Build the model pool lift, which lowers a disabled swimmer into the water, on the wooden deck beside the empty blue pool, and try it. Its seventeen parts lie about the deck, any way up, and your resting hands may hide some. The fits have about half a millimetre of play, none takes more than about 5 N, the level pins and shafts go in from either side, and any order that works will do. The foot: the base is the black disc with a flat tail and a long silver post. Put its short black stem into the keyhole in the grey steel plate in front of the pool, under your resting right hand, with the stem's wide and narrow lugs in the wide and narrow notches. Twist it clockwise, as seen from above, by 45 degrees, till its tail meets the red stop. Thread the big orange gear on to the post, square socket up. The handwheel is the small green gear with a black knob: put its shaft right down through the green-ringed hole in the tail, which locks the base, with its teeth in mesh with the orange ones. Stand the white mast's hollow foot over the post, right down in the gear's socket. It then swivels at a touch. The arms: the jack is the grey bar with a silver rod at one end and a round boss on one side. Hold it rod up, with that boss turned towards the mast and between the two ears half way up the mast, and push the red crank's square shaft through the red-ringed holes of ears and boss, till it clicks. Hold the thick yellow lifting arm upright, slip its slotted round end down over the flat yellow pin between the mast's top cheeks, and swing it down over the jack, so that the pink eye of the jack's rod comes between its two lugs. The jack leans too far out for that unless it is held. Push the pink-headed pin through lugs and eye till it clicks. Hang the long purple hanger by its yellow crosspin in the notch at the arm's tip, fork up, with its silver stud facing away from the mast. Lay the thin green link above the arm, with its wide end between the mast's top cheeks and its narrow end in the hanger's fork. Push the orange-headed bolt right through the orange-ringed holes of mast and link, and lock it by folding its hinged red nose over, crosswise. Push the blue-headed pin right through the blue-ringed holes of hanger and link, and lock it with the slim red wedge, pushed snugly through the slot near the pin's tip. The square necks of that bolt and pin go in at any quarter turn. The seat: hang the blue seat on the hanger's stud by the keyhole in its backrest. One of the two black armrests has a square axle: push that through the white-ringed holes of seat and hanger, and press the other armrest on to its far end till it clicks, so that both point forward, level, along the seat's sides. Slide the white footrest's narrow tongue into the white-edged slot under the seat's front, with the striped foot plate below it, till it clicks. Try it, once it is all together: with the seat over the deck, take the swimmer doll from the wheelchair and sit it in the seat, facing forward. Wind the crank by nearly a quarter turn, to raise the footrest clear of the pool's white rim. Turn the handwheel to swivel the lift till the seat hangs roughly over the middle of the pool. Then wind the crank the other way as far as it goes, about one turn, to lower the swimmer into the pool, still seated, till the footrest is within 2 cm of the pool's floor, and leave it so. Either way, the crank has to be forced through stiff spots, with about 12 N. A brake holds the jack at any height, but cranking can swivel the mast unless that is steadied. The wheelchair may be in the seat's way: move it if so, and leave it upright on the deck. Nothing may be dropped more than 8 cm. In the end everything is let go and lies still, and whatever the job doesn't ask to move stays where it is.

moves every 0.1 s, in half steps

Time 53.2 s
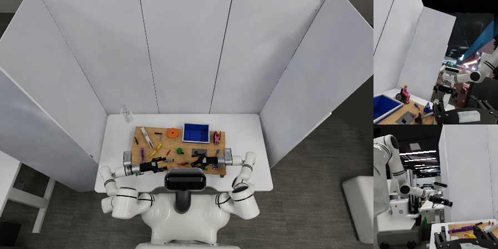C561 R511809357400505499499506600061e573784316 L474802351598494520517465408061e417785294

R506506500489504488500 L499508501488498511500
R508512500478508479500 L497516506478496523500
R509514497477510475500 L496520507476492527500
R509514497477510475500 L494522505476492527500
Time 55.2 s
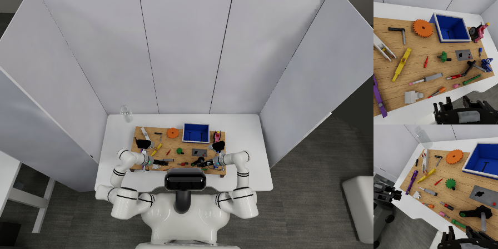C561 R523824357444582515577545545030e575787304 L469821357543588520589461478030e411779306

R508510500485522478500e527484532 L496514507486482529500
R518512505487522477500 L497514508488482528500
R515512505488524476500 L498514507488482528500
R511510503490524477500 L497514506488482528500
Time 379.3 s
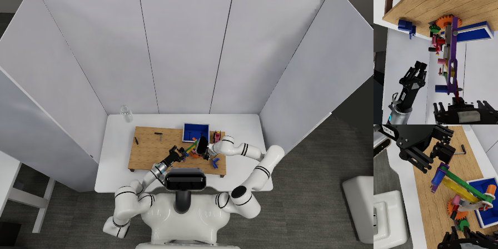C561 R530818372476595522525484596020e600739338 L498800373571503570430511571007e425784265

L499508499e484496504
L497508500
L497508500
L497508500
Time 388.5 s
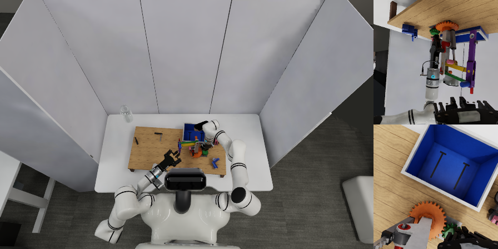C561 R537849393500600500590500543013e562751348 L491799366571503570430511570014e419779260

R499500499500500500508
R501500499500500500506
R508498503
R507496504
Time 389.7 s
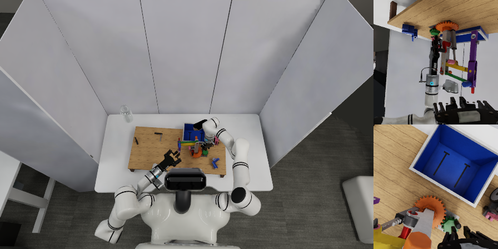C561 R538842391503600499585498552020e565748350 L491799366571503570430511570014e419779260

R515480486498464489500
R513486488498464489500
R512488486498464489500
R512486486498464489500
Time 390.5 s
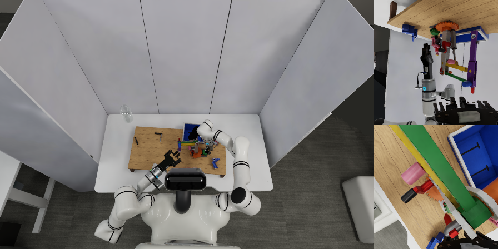C561 R543837385519598500546491589020e566745350 L491799366571503570430511570014e419779260

R515492486499464490500
R513494485499464490500
R516496485498464489500e506508497
R513498485498464489500e504510496
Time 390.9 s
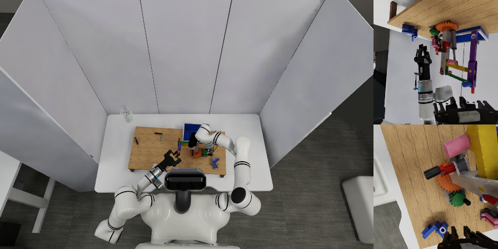C561 R546836382526596505520490598020e568745350 L491799366571503570430511570014e419779260

R511502482496464490500
R511502482496464490500
R513502485498464489500
R513502485498464489500
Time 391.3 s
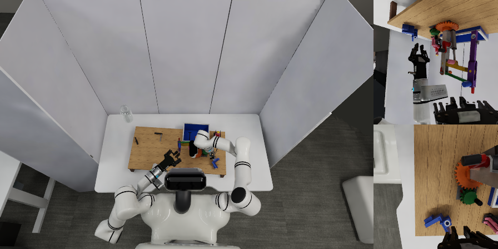C561 R548837378532594510492492599020e569746350 L491799366571503570430511570014e419779260

R513504485498464489500
R513504485498464489500
R512504486496468490500
R509504489497474491500
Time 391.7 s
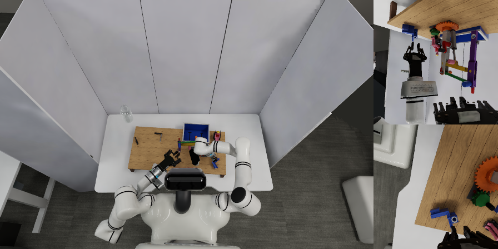C561 R550838375536592516468496595020e570746350 L491799366571503570430511570014e419779260

R509502492499478493500
R504502493500486497500
R506502495500488497500
R507502493497484494500
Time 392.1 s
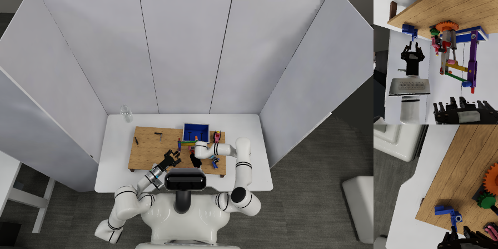C561 R552838374537591520457498590020e571746349 L491799366571503570430511570014e419779260

R506502492497480494500
R503502494499482496500e506510495
R503500497500492497500e504510496
hold
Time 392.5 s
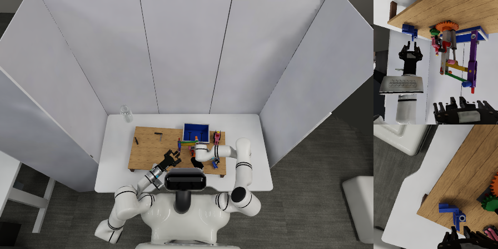C561 R553838373538590522449500586020e571747349 L491799366571503570430511570014e419779260

hold
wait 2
R504514504
R508526509
R510526507
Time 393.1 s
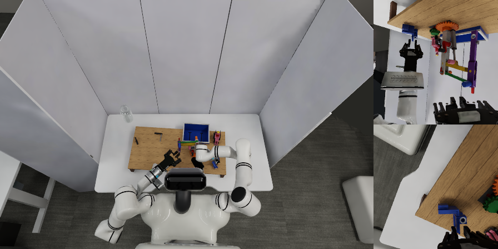C561 R553841374537590522449500586020e571748348 L491799366571503570430511570014e419779260

R507520504
R508518503
R508516503
R504512502
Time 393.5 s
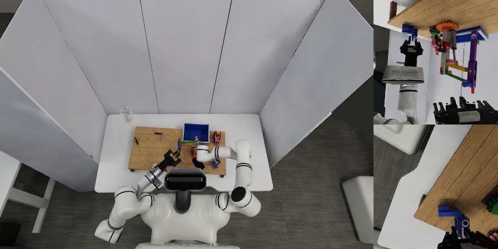C561 R555844375537590522449500586020e572750348 L491799366571503570430511570014e419779260

R504510502
R504510502
R506510503
R504510502500500500488
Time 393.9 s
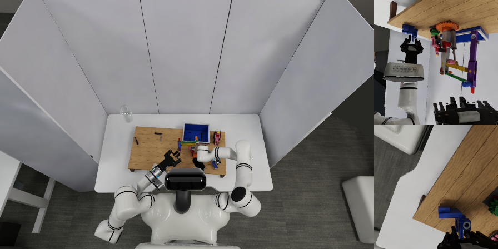C561 R555846375537590522449500586018e572751347 L491799366571503570430511570014e419779260

R504510502500500500488
R503506500500500500484
R501502501500500500492
R501502501500500500494
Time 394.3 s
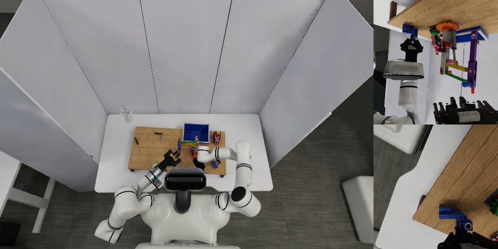C561 R556847375537590522449500586007e572751347 L491799366571503570430511570014e418779261

R500502500500500500494
R500500500500500500494
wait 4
R501476499 L513502499486504491500
R503450497 L527502500474508483500
R513448491 L534498498471508481500
R523462481 L533500500470508482500
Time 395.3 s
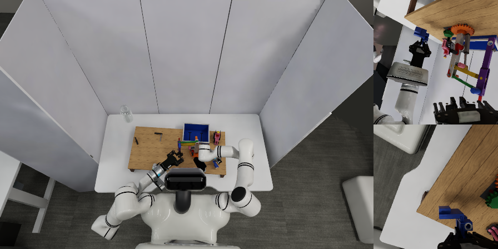C561 R557839373537590523449499586007e575747348 L497800366575507566436533569014e413779265

R526476475 L534502498470510482537
R525482477 L533500500471510481537
R531482469 L534500498471508481526
R537478460 L533502500471508481508
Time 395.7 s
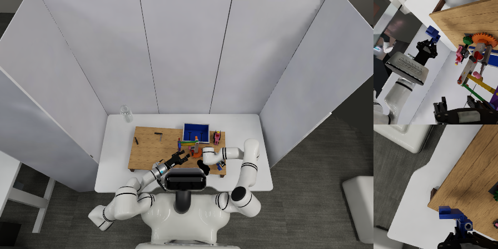C561 R562836367537590523449499586007e581745347 L504800366580509560447557563050e407778275

R537466457503516500494 L533502500471508481500
R536454456506528500494 L533502500470508482500
R522468474504518499494e514504492 L521502499482506489500
R512472483504522499494e500508497 L520502501483506488500e502504523
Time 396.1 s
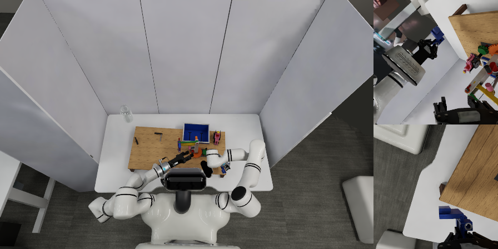C561 R567828360540590520463496593007e585744346 L509801366584510554457573553051e405778283

R502466485508532500494 L527504500472506482500
R499464487508534500494 L535496497471508481500
R495466491508534500494 L535500497471510481500
R493470496507530499494 L533502500471510481500
